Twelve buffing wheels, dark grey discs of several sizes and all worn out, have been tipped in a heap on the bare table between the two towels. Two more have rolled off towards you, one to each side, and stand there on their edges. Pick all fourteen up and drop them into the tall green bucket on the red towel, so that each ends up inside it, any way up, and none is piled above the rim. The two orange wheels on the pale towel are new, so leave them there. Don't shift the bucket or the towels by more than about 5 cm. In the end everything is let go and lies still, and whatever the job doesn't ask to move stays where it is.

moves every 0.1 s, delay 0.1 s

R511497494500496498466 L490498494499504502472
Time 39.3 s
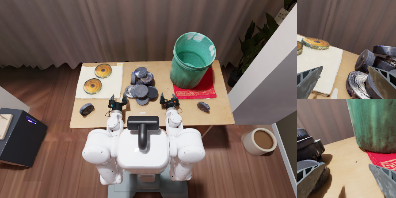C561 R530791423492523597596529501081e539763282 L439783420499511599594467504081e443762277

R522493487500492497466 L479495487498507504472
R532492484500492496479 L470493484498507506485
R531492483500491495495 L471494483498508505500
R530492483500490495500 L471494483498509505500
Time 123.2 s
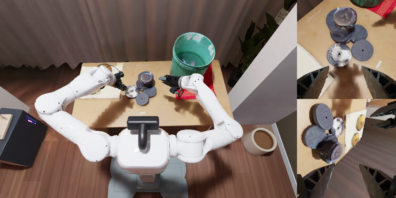C561 R514749422426551544443418499046e599726325 L453758418536588530564500423058e382680340

R490534492497492497500
R490533493497492498500
R490533492497492498500
R491534493497493497500
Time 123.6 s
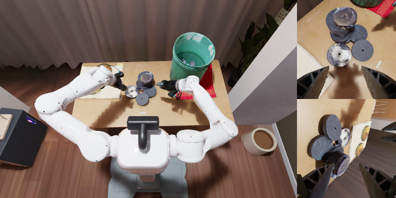C561 R511762419424555533440420495046e596730328 L453758418536588530564500423058e382680340

R490533492497493497500e493502510
R489532492497492497500e494499511
R491532493498492496500
R495519496499496498500
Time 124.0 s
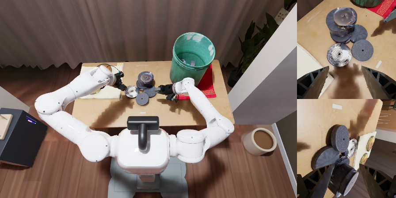C561 R507775416423560523437423491046e592732332 L453758418536588530564500423058e382680340

R494517495498496499500
R494520495498495498500e497495510
R492520495498496498500e498492512
R498512499500498498500
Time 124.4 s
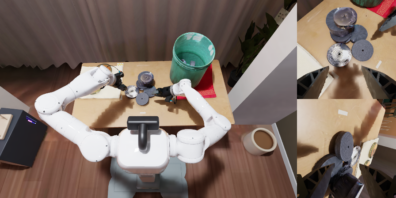C561 R503783414423561516437423489046e590732335 L453758418536588530564500423058e382680340

R499509500500499499500
R496510499500498499500
R495510498e499493508
R496508498e501490508
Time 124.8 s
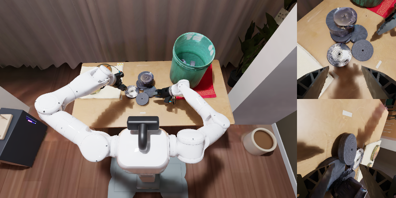C561 R501787414422562514437424487046e589731337 L453758418536588530564500423058e382680340

R500508499499499498500
R500508499
R497508498
R498506498e500494506
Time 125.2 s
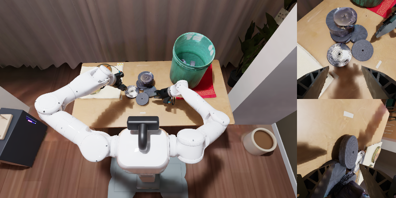C561 R500789414423563513436424487046e589729339 L453758418536588530564500423058e382680340

R499504499e501493505
R503502501
R503501501
R502502499
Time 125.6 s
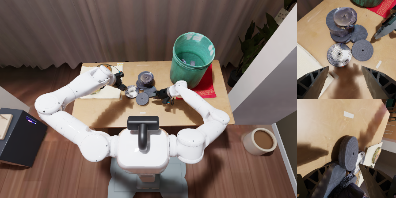C561 R499790413423563513436424487046e589728340 L453758418536588530564500423058e382680340

R502502500
hold
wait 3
R494507500500499501500
R488513501501498501500
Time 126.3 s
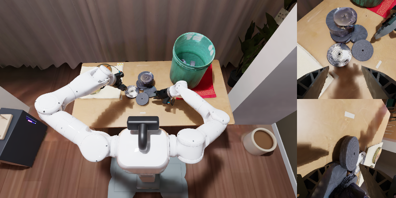C561 R500791414423563513436424487046e588728340 L453758418536588530564500423058e382680340

R489510500
R489508500
R488509502500500501500e494498508
R487509500e494498509
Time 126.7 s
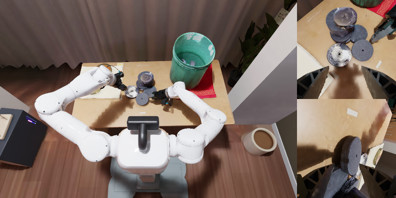C561 R496795414423562513437424485046e585730342 L453758418536588530564500423058e382680340

R492505501
R493503502
R493503501
R492504501
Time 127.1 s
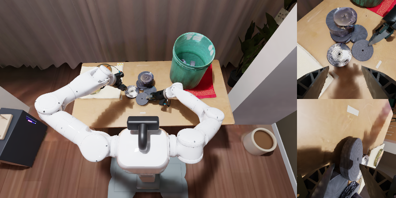C561 R493798415422562512437424485046e583730344 L453758418536588530564500423058e382680340

R492504501
R493504500e497496505
R495503500500500501460e498495505
R496502500501500500460
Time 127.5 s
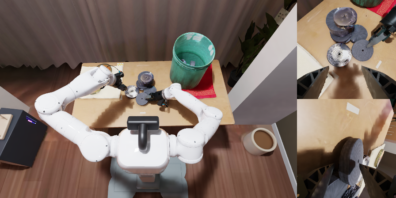C561 R491799415422561512437423485038e582730346 L453758418536588530564500423058e382680340

R497501501501500500468
R499502500500500500470
R499502499500500500470
R499502499500500499470
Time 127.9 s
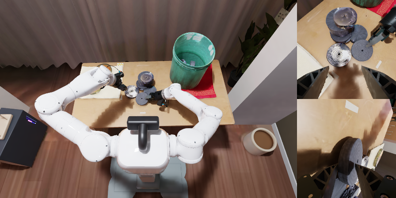C561 R490799415421561513438423485029e582730346 L453758418536588530564500423058e382680340

R499502499
R500502499
R500502499
R500502499
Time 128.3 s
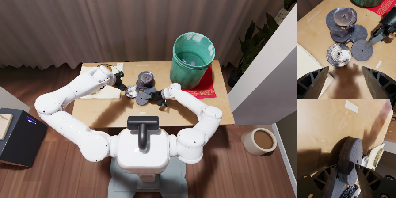C561 R490799415422561513438423485029e582729346 L453758418536588530564500423058e382680340

R500502499
R500502499
R500502499
R500502499
R500502499
R502490500
R505477501
R512460505500503501490
R517450510501506502474
R520444511502507502477
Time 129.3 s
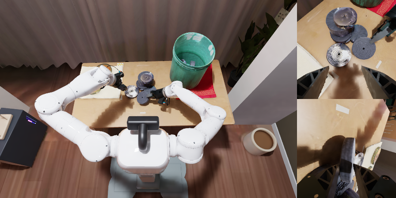C561 R493789415422562514437423488023e586726344 L453758418536588530564500423058e382680340

R522441512503507503477
R523440513503507503477
R525442514502508503490
R524442515502508503490
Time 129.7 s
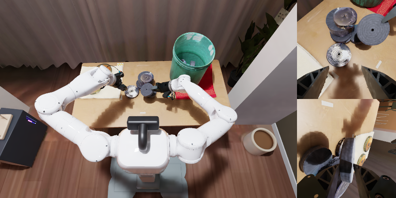C561 R501768419422559523438421493023e595717340 L453758418536588530564500423058e382680340

R524442515503507502490
R524441515503507502490
R525441515502508502490
R526442516501509501490
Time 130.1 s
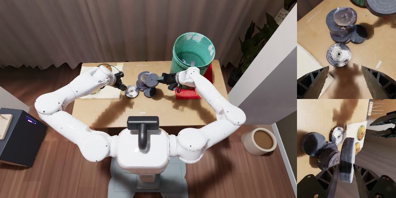C561 R512744424424557532440420501023e601708336 L453758418536588530564500423058e382680340

R525442517502509501490
R526441518502508501490
R528443518501509500490
R529443520501510499490
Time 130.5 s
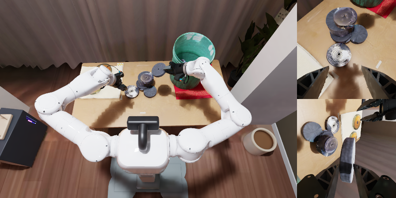C561 R522726430428557540440420508023e603702335 L453758418536588530564500423058e382680340

R529444520501510499490
R531446522500509499490
R532448522500509498490
R530456522501509499490
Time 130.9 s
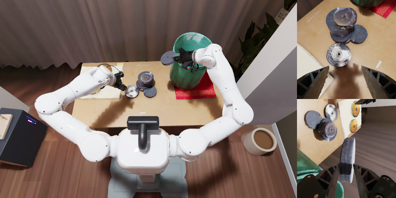C561 R537705439439562549439424520023e601695338 L453758418536588530564500423058e382680340

R527462520501507499490e491491514
R527473518500506499490e490493513
R523477517501505501490
R513486510500503500490
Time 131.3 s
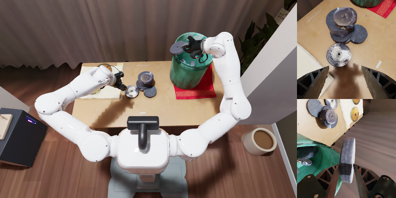C561 R548696445445564554439425526023e598691342 L453758418536588530564500423058e382680340

R512490509500503500490
R514492510501503500490
R517493511501503500490
R509494506
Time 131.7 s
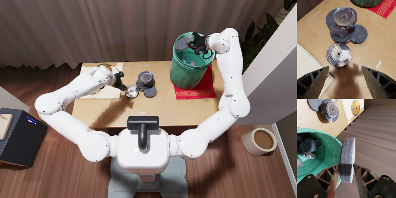C561 R555693449448564556440426530023e597689344 L453758418536588530564500423058e382680340

R506496505500501500490
R507498505
R507497506501501500490
R506497505e501494498
